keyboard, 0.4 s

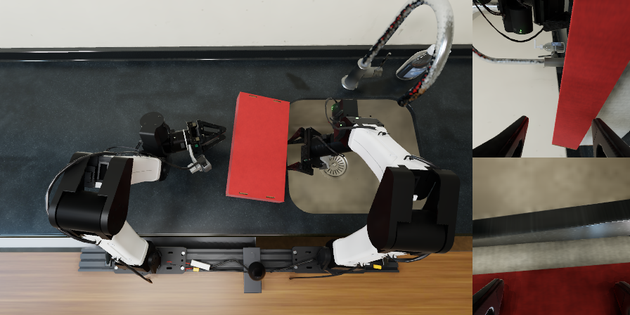R 154 730 215, -69 72 3, -10 -5 -99, 80. L -50 675 258, 96 13 25, -13 99 1, 50. Camera 780, -1 96 26, 100 1 0

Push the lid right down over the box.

R> d6 r38 w1 l8 L> x1
